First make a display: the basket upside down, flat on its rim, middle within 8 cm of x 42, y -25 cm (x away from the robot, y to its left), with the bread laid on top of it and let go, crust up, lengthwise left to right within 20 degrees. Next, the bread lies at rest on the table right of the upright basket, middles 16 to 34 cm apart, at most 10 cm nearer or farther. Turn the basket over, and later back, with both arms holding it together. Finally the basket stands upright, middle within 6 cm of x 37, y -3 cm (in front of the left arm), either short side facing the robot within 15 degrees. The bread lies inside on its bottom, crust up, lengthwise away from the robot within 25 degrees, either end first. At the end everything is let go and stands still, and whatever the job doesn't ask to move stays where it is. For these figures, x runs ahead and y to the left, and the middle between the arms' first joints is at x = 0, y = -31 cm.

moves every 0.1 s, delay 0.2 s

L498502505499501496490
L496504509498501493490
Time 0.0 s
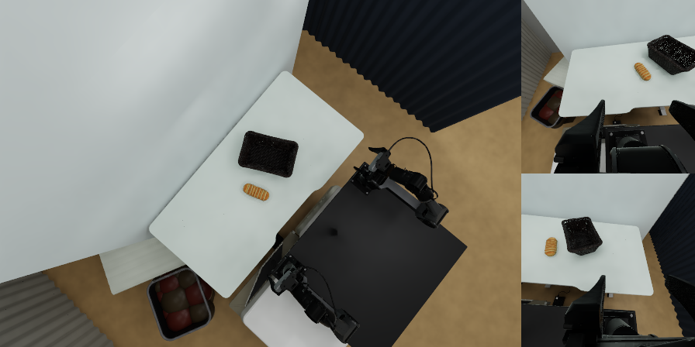C583 R612778303442565550560492580100 L518779187443565551570505571100

L491511523495502485495
L486515534494503478500
L483523549491501473500
L481527557489499472500
L478531563487495476500
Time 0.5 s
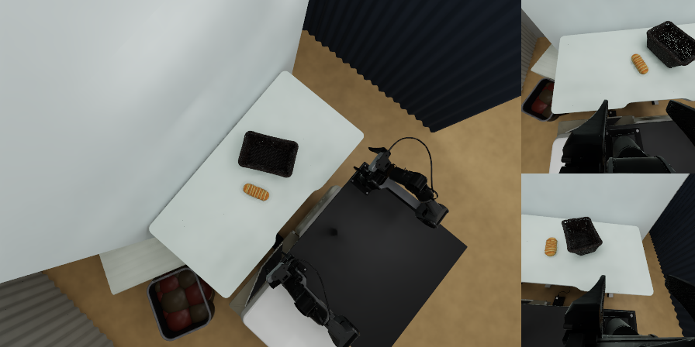C583 R612778303442565550560492580100 L515784197463581546574495567091

L478531567487494479500
L480534571488491482500
L482537572488490485500
L484541571489489488500
L485542569489489491500
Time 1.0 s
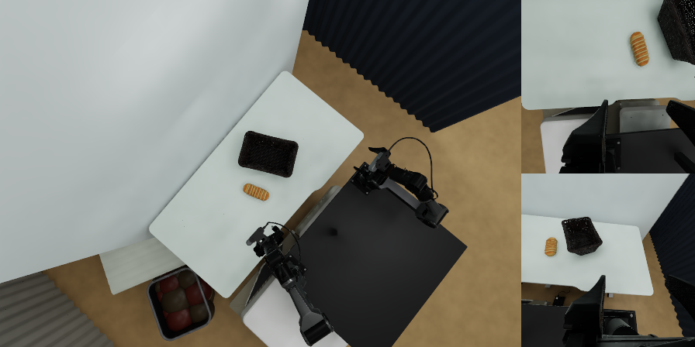C583 R612778303442565550560492580100 L506799223489597523565489575091

L485544567490489493500
L486546566490489494500
L487549563491488496500
L489551560492487497500
L492549550493488498500
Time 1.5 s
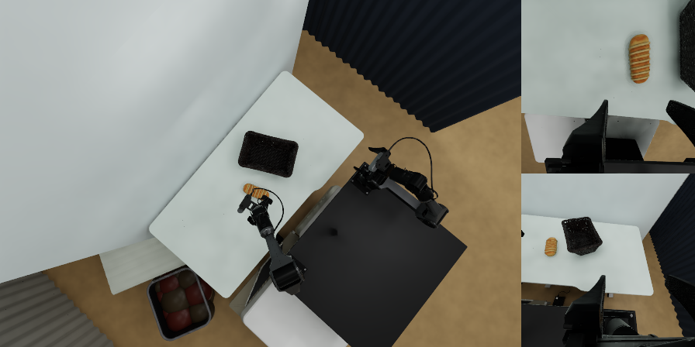C583 R612778303442565550560492580100 L498819252498600508552494586091

L494547541495489498500
L497536525496492499500
L500527513497495499500
L502514504
L502506502
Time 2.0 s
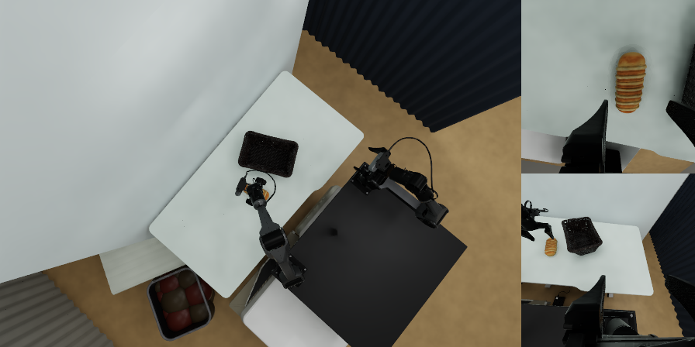C583 R612778303442565550560492580100 L495837268499600501539499592091

L502501501
L502500501
L502500501
L502500501
hold
hold
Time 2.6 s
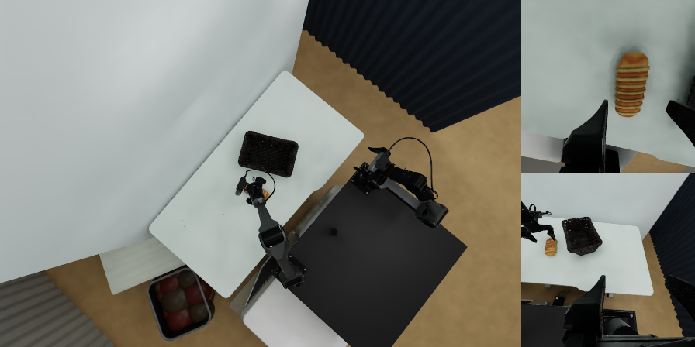C583 R612778303442565550560492580100 L495839268500600500539500592091

hold
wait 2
L500506499
L500513499
L500528500
L499540500
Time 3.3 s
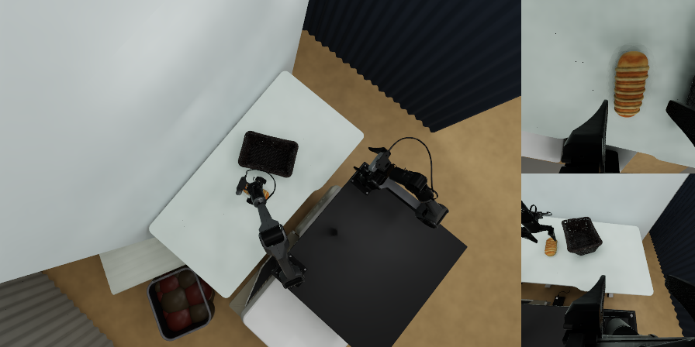C583 R612778303442565550560492580100 L496840268500600499539501592091

L499537500
L499529499501501500500
L498516499501500500460
L498507499501500500460
L498503498501500500460
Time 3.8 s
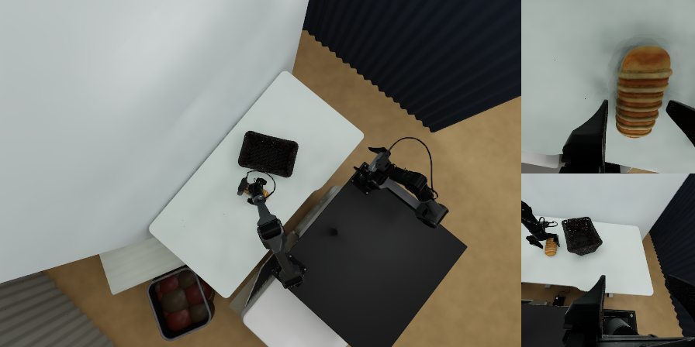C583 R612778303442565550560492580100 L496853268500600499539501592076

L498502498501500500460
L498496498500500500460
L498490498500500500460
L504475496500500500460
L509460496
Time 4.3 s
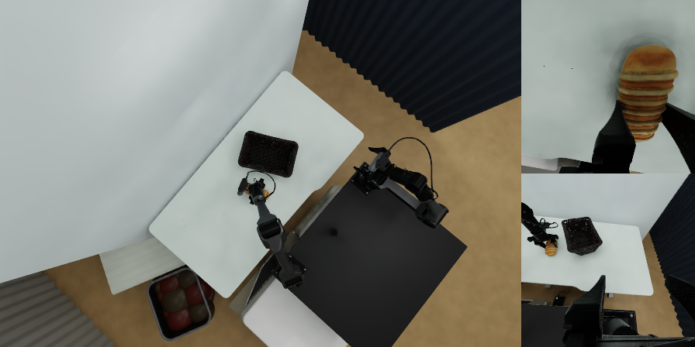C583 R612778303442565550560492580100 L496853268500600500539500592055

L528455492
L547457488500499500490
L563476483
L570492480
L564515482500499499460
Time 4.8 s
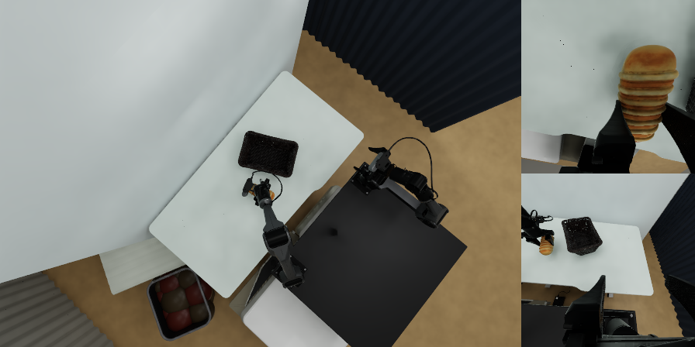C583 R612778303442565550560492580100 L508838265500600500539500592060

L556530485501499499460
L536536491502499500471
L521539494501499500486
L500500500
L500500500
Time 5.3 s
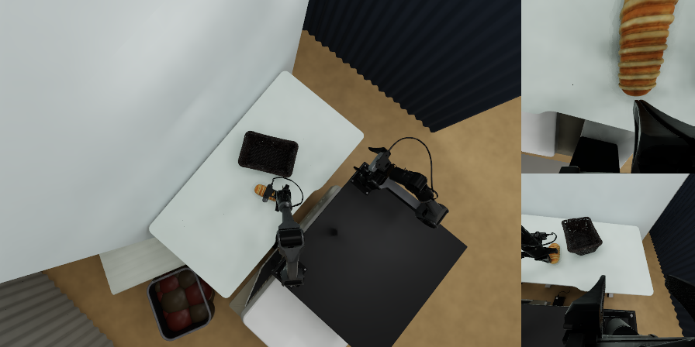C583 R612778303442565550560492580100 L529848259500600499539501592000

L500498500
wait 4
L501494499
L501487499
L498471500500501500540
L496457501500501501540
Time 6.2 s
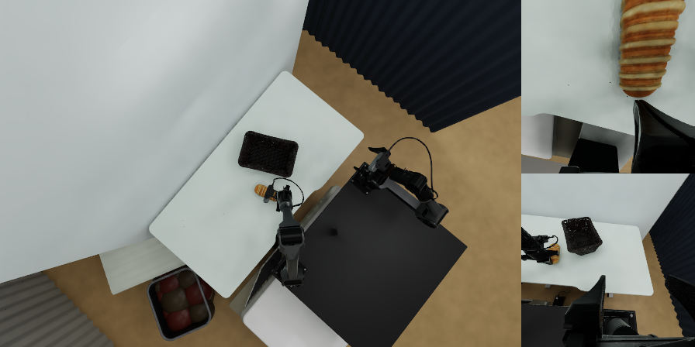C583 R612778303442565550560492580100 L529847260500600500539500592000

L480457507501500503540
L464462514502499505540
L455484517502499506540
L451502516502499506529
L466514509501500504513
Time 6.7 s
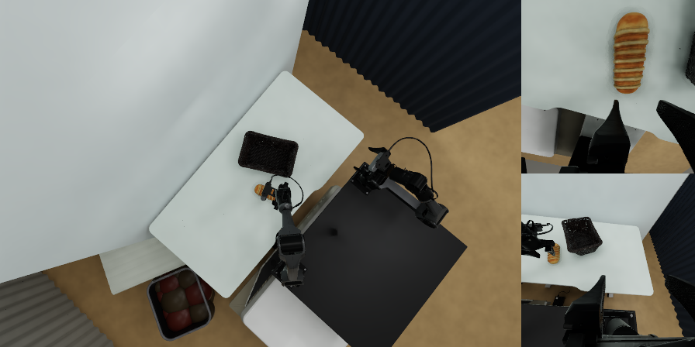C583 R612778303442565550560492580100 L521834264496600503538499593077

L481518504
L492511503
L496504504
L496499504
L496498503
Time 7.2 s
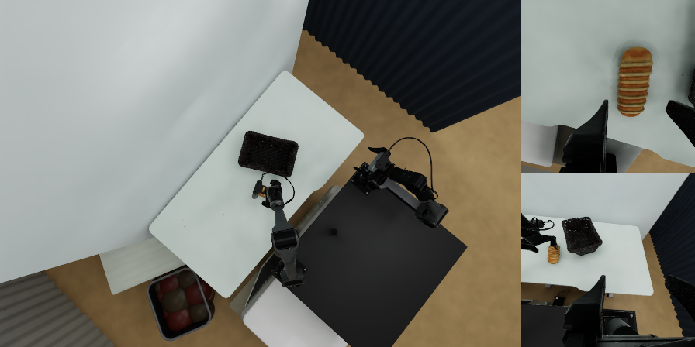C583 R612778303442565550560492580100 L513840265493600502537501593090

L497499502
L497499502
L497499502
L498499501
hold
hold
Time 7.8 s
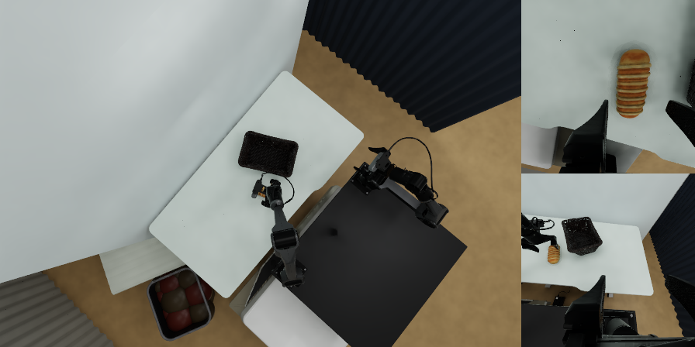C583 R612778303442565550560492580100 L512839266492600503537500593090

hold
L499506501
L498512502
L497527502
L496538503
L496535502
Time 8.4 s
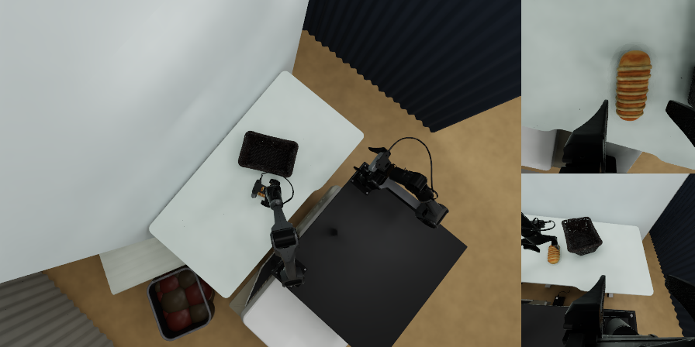C583 R612778303442565550560492580100 L512843266492600503538500593090

L497527502
L498514502500500501460
L499506502500500501460
L500502501500499500460
L501502500500499500460
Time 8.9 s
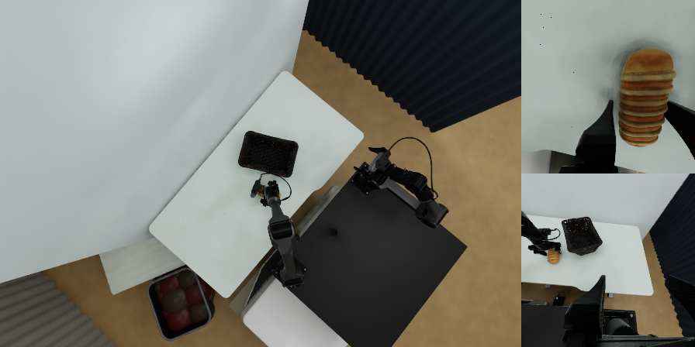C583 R612778303442565550560492580100 L510853267492600503539501592058

L501496500500499500460
L501490500500499500460
L502475495500497499460
L503460491501496499490
L512455483500496499490
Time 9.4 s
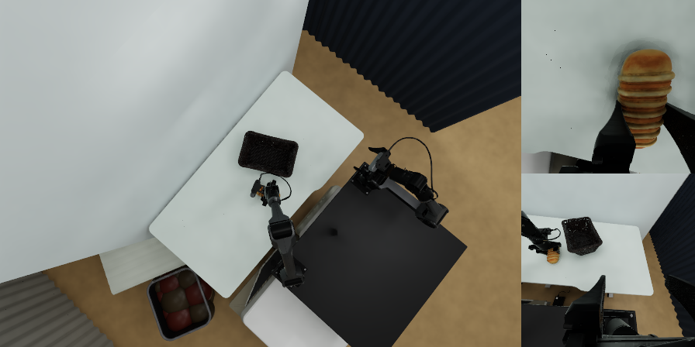C583 R612778303442565550560492580100 L510851267491600504539500592055

L520457478499497499490
L535474479498498499490
L546490482
L547516486498500499490
L543534488
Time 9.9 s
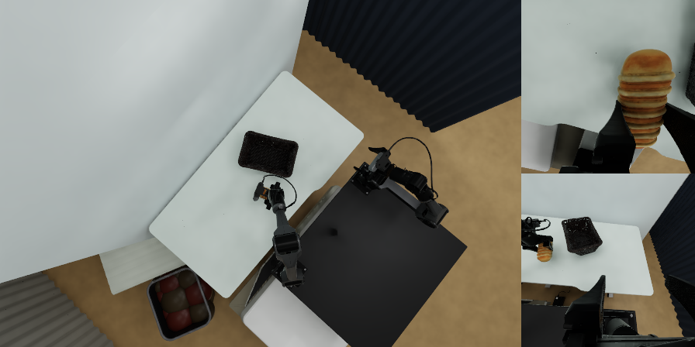C583 R612778303442565550560492580100 L518837262491600504537499593055

L529541493
L517541494499500500490
L508530496
L504522496
L503512497
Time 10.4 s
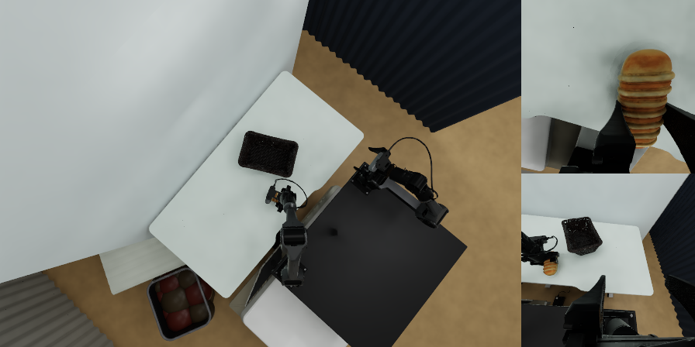C583 R612778303442565550560492580100 L529851259492600503537501593055

L503506497
L503502497
L503502497
L503502497
L503501497
L502501497
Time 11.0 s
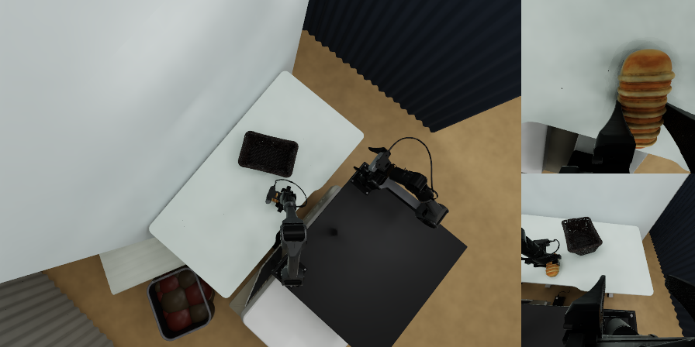C583 R612778303442565550560492580100 L530854259491600503537500593055

L501501497
L500501497
L500501497
L500501498
hold
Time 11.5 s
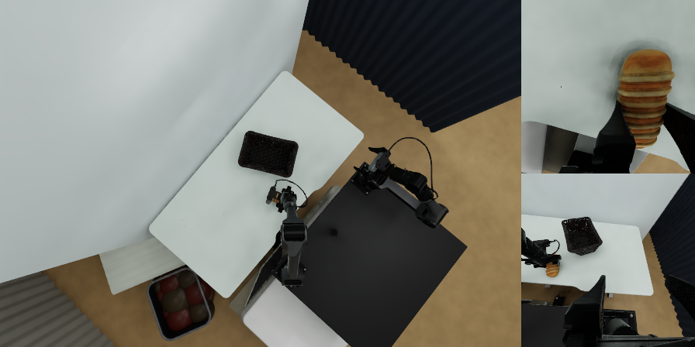C583 R612778303442565550560492580100 L530854259492600503537500593055

R494501500497498498460 L500500499500500500531
R489503500495496497460 L500500499500500500531
R473506500489491493467 L500500500500500500525
R460507500484488490486 L500499501500500500506
R443510499482487486500 L500492502
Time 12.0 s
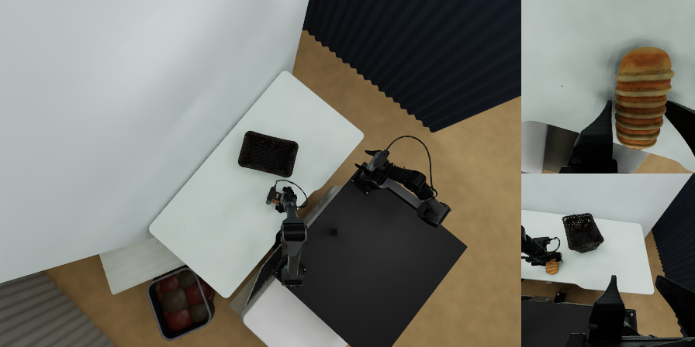C583 R610779303444569546557493582062 L530854258492600503537501593082

R432512498483487484500 L501486502
R424515497488489483500 L499470500501501500505
R422517498492491483500 L498455498501501500505
R420520496496493485500 L484445488500503499500
R421522496499494486500 L471442478499505499500
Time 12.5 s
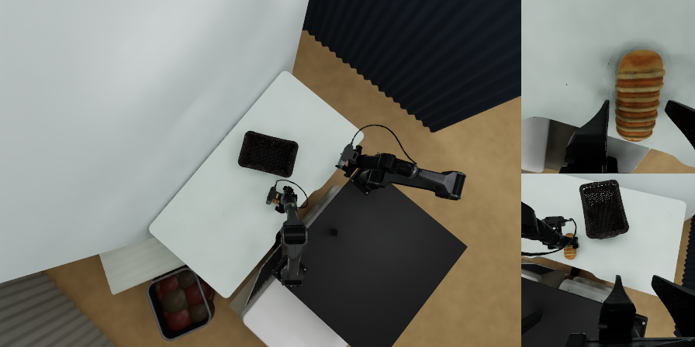C583 R583787300461591514538502592053 L530847259491600504538500593089

R422524496502495488500 L458445468498506499500
R423525495504495489500 L452448463498506499500
R424527494505496491500 L449451460499507500500
R425528494506497492500 L449453459500507500500
R428531494508498493500 L449454458501507501500
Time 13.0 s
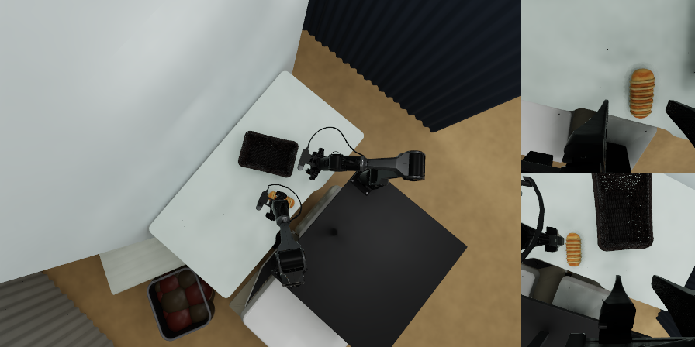C583 R550798297480597512530494595053 L514824247492600504544501590089

R430532495509498493500 L450455457502506501500
R432534496510498495500 L450456456503506503500
R433536497510498497500 L451456455504506504500
R442536499510498499500 L451456455504506506500
R450535501510498500500 L452456455505505507500
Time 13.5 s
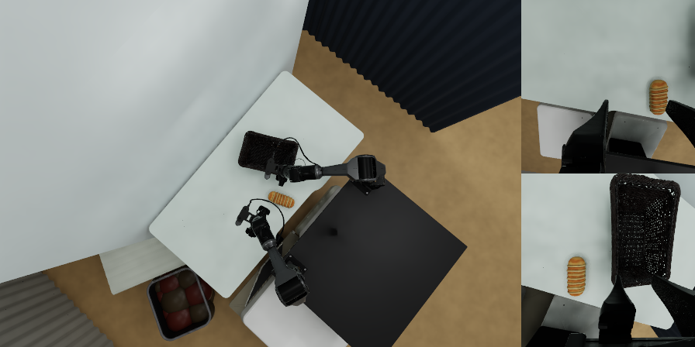C583 R519813293486596522525482595053 L492806229488599507551500586089

R468527504508499500500 L456458461505505508500
R482521506505499500500 L461461466505505509500
R493510505503500500500 L472470477504504507500
R497503505 L481477484503503506500
R498499505 L490486493502502503500
